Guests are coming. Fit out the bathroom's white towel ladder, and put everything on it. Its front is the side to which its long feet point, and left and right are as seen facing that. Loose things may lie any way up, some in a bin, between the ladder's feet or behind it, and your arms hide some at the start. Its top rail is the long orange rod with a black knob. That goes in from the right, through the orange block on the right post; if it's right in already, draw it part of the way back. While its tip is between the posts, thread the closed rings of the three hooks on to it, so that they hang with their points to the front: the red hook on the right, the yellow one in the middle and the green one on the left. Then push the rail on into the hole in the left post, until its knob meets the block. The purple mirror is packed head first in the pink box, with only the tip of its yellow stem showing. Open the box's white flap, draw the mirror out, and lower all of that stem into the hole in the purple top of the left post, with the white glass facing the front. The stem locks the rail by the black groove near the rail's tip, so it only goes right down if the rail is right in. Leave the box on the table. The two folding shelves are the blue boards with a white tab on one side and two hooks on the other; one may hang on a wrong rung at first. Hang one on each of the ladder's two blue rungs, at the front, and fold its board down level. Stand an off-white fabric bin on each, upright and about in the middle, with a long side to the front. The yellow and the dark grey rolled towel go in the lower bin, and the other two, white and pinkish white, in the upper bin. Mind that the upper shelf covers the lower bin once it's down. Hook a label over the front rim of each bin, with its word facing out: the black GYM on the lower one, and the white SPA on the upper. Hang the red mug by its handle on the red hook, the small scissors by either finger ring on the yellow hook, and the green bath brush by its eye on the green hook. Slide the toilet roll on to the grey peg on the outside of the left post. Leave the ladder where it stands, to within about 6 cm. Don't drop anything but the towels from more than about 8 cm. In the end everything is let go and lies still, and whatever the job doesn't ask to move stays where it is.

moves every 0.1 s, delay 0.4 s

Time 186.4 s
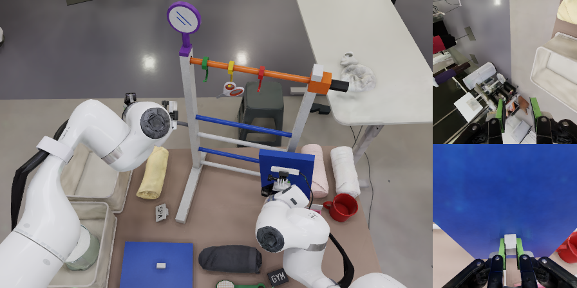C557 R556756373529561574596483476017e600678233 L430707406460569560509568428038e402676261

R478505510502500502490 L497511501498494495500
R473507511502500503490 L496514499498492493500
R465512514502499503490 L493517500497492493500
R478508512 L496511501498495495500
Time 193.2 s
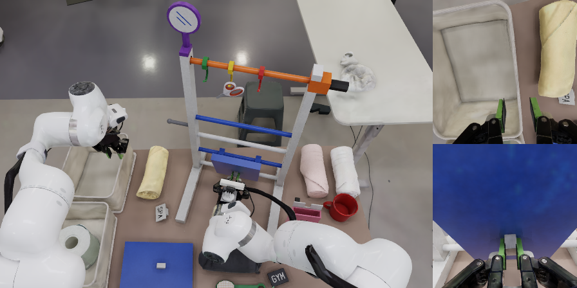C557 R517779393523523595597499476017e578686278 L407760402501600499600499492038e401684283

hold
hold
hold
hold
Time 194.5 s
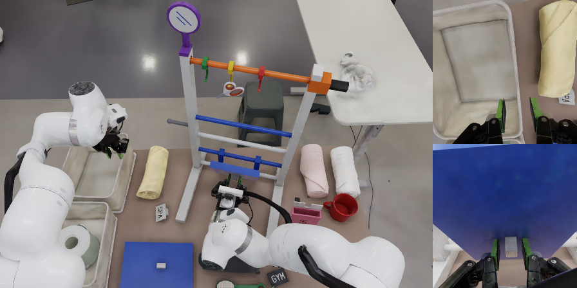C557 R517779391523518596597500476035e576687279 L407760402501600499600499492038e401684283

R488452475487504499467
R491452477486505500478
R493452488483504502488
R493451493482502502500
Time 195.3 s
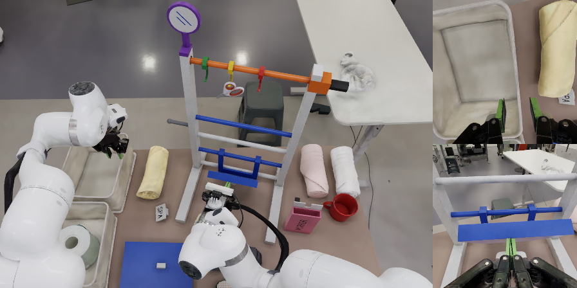C557 R509753371531540586595493469000e583679259 L407760402501600499600499492038e401684283

R513493525484497509500
R514501528485496509500
R509516527491497506500
R506523525497499502500
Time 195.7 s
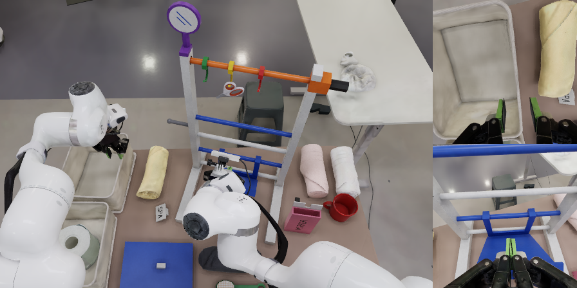C557 R511739378525563574596495472000e587678257 L407760402501600499600499492038e401684283

R500519513
R497514495498500501500
R494514478496499502500
R494515476495499502500
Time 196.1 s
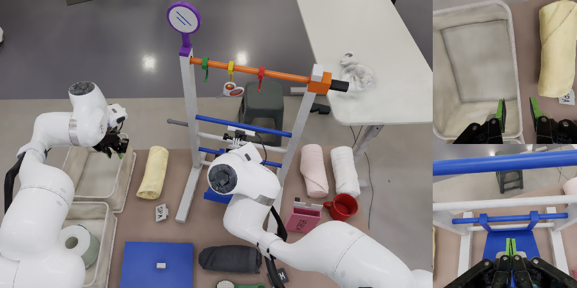C557 R517742389516577562597500476000e588679261 L407760402501600499600499492038e401684283

R495514478496500502500
R495515478495500502500
R493517473495499502500
R494517475495500502500
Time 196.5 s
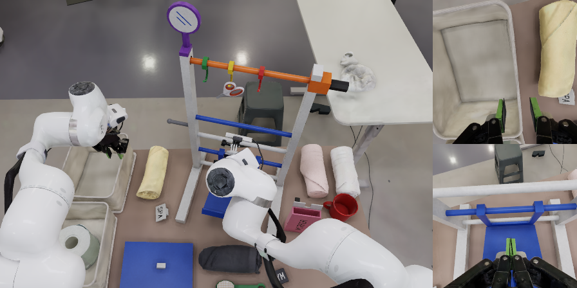C557 R515750385515580558597499476000e587679263 L407760402501600499600499492038e401684283

R495521477494500502500
R494523479494500502500
R494522480495500502500
R494524480495500502500
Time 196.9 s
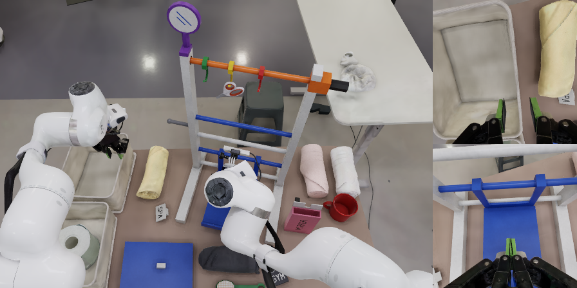C557 R513758375513584552597500476000e588678260 L407760402501600499600499492038e401684283

R494525482495500502500
R494526485494499503500
R495528486494500503500
R495527486495500502500
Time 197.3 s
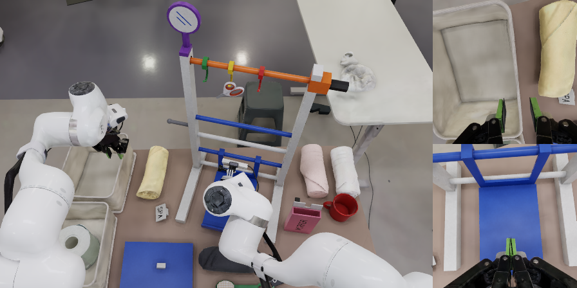C557 R511768366512589545597499476000e588678259 L407760402501600499600499492038e401684283

R495526489497500502500
R496524492
R498523494499499501500
R498517496499499501500
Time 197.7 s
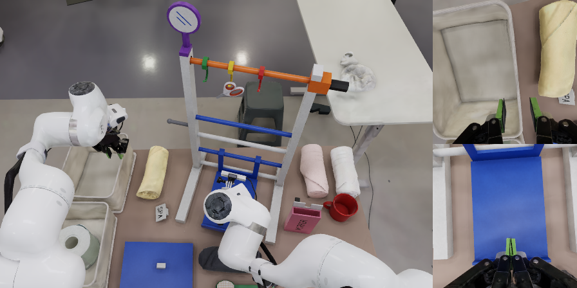C557 R509778360510592537597499476000e587679260 L407760402501600499600499492038e401684283

R497508498
R498507500
R499508500
R498510500
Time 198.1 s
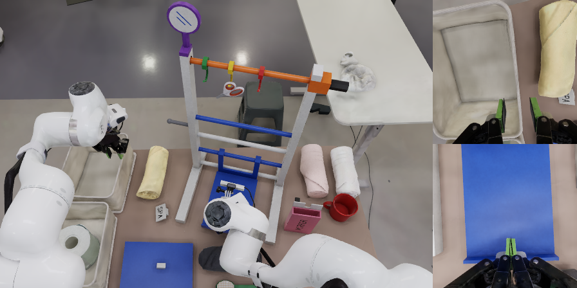C557 R508790355509594533597499476000e585680263 L407760402501600499600499492038e401684283

R498507501
R499505501
R499506500
R499506500
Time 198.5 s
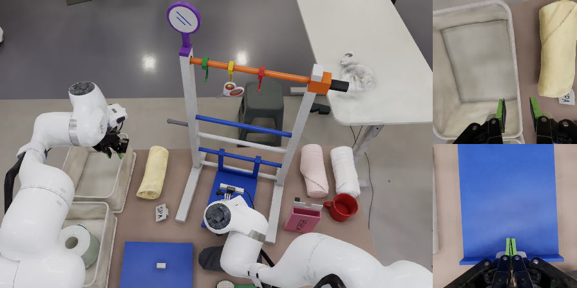C557 R508794354509594533597499476000e584680265 L407760402501600499600499492038e401684283

R499505501
R499502502
R499500502
R499499502
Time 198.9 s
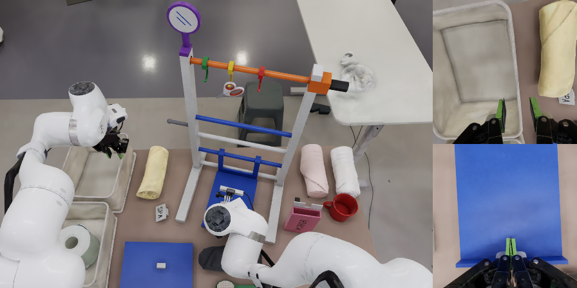C557 R508797354509594533597499476000e584680266 L407760402501600499600499492038e401684283

R499499501
R499498501
hold
R500502501
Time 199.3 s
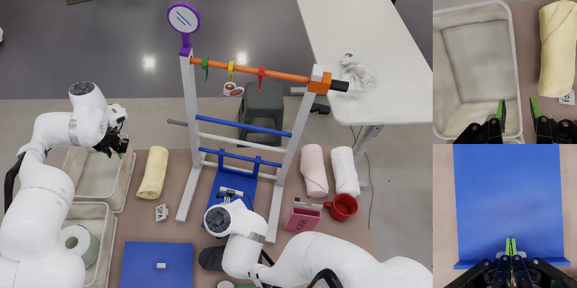C557 R508798354509594533597500476000e583681267 L407760402501600499600499492038e401684283

R499505501
R499506500
R499506500
R499506500
R499505500
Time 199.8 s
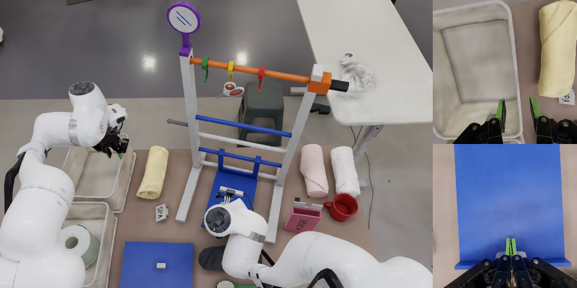C557 R508798354508594533597500476000e583681267 L407760402501600499600499492038e401684283

R499505501
R500500500
hold
hold
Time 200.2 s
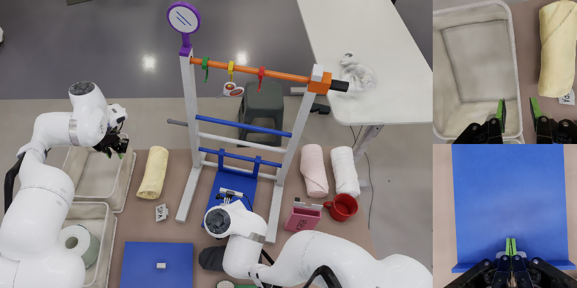C557 R507801354508594533597500476000e583681268 L407760402501600499600499492038e401684283

hold
R500485500 L500511500
R500470500 L500522500500499501500
R501465499 L501526501
R500484497 L501524501
L500520500
R500503501 L500521500
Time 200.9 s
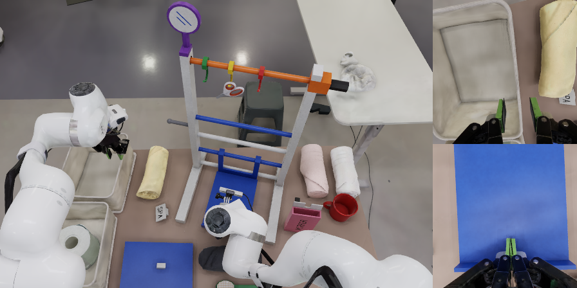C557 R507800354508594533597501476000e583681268 L407761401501600499600499492038e401684283

L501513501
L501509501
L500508500
L500511500
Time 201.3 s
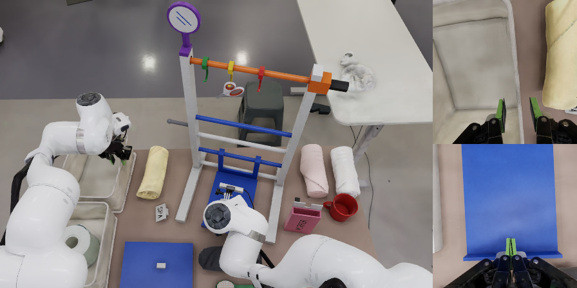C557 R507791354508594533597500476000e585680263 L407773402500600499600500492038e402685285

L501510500
L501504500
L500504500
L500506500
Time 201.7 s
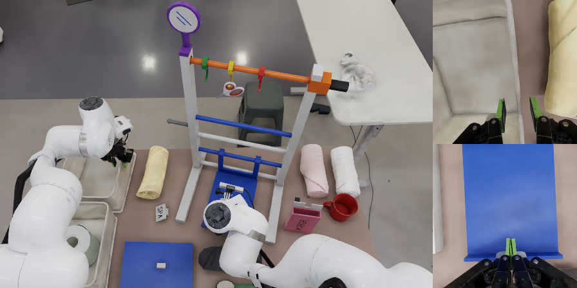C557 R507791354508594533597500476000e585680264 L407777402500600499600500492038e402686285

L500508500
L501507501
L500503501
hold
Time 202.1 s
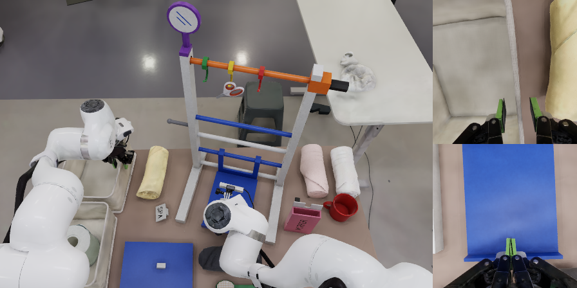C557 R507791354508594533597500476000e585680264 L408780402500600499600500492038e402686286

L500500500501499500462
L501500500501500500462
L501500499500500500466
L500500499500500500475
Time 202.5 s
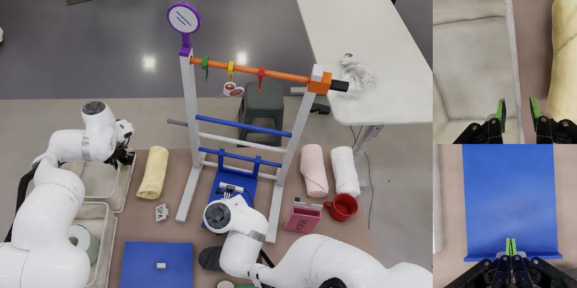C557 R507791354508594533597500476000e585680264 L407782402500600499600500493038e403686286

L499500500500500500484
L500500500500500500493
L500500500500500500494
L500500500500500500494
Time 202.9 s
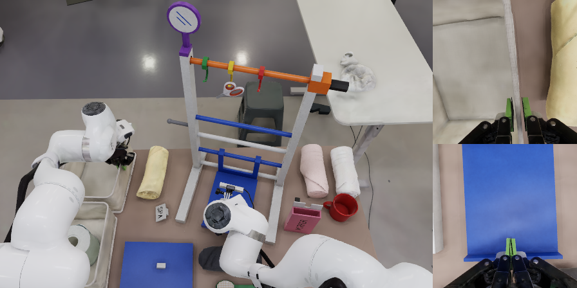C557 R507791354508594533597500476000e585680263 L408782402500600500600500493011e402686286

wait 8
R517483501500497499500 L500484500
R534467502501494499500 L500469499
R544456501501493500500 L505455499500502500494
R540461498501492500500 L509456499501505501494
R537463500500492500500 L519458500502510502494
R539462500501493500500 L526455498503512503494
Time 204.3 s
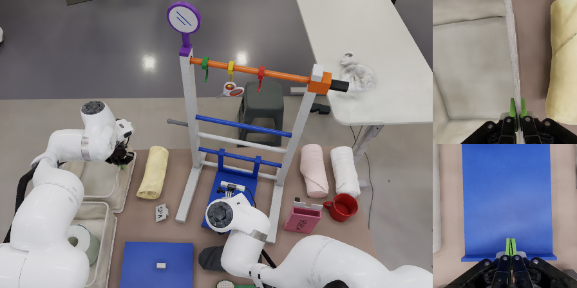C557 R512787355508594534598499479000e587679260 L408778402501600500600499493006e402686285

R539461498501492501500 L530452493503513503494
R539463496502492501500 L529453490503514503494
R540463496502492501500 L527460481502515502494
R540464495502492501500 L528465474501515502494
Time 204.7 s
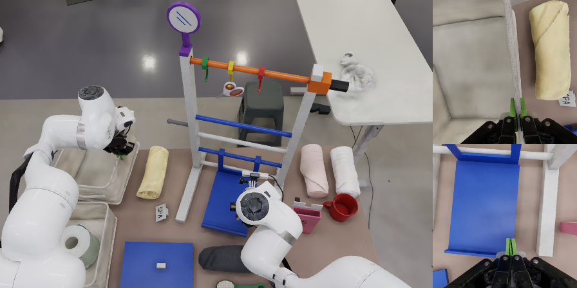C557 R529769356505593537600499490000e598677242 L414760402499600502598501482006e402684281

R533470494502493502500 L523477469500512502494
R527477494502494502500 L517488471499510502494
R522480495502494501500 L514495472499509501494
R515486497500496501500 L510495482499506501494
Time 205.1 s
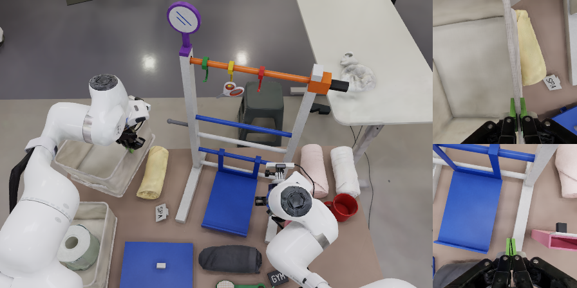C557 R544754356501591541600499500000e607679229 L425743398497600507593505464006e403681276

R516485496501496501500 L511496480499506501494
R520483496502495501500 L513500476498508501494
R528476495503495502500 L518500469499510500494
R518486495501496501500e507508487 L510498479500506500494
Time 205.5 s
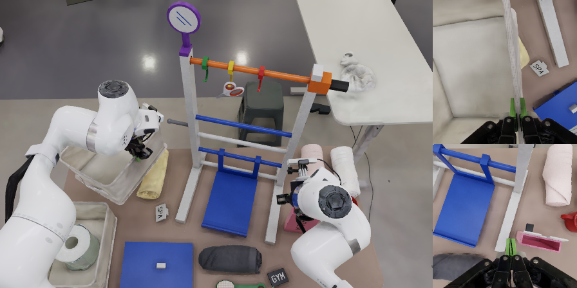C557 R558742353495590544599500510000e616684218 L435736384496600506585506448006e402678267

R515487496501496501500e506507489 L509500481499506501494
R520484496502495501500 L514504478498508501494
R529476493504494502500 L521504469498509501494
R518485493502496502500 L511500480499506500494
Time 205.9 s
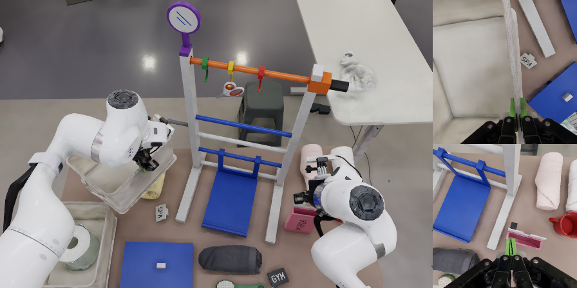C557 R568734352491588546599501516000e621688212 L441735373496600504579506438006e401676260

R503497498 L509502482499507500494
R497503502 L515505478498509500494
R498500503 L522506469498510500494
L513502481499506500494
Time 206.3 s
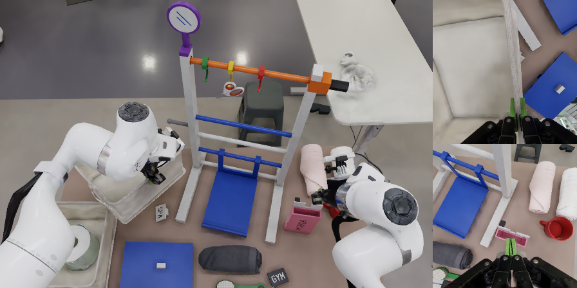C557 R577726350487586549597502523000e624691207 L448736364495600503571505430006e400675255

L512504486499507499494
L519507482499511499494
L527509475499513500494
L527509479500513500494
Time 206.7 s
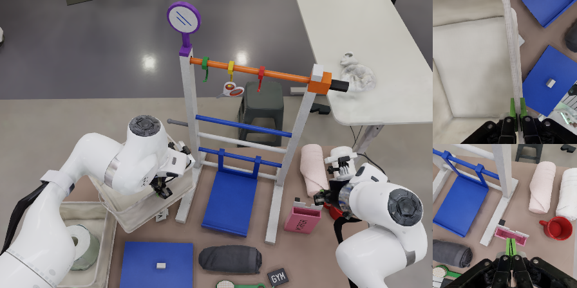C557 R577726349486586549597502524000e625692206 L454738354495600501562504422006e398675251

L526511486499514499494
L522510491499511499494
L525511494499511499494
L529511497500515499494
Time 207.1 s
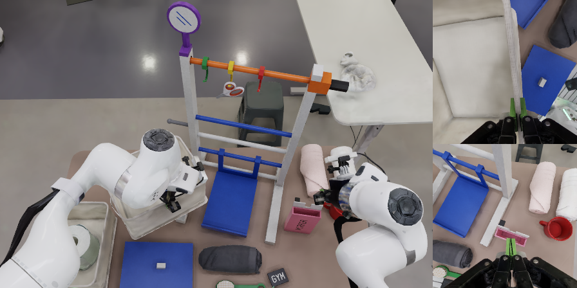C557 R577726350486586549597502524000e625692207 L463741346495600500548503412006e398674248

L525510498500511499494
L524511500500511499494
L525511502500514499494
L524510500500511499494
